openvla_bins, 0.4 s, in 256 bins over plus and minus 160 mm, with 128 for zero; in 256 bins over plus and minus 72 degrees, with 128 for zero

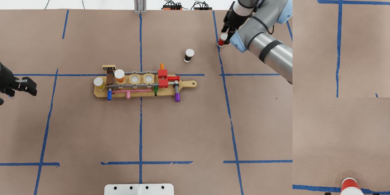R 383 -294 923, -2 35 94, 3 93 -35, 66. L -443 -16 685, -1 35 94, -100 3 -2, 72. Camera 813, 2 -35 -94

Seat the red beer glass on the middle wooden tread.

128 128 128 128 128 128 192 128 128 128 128 128 128 208
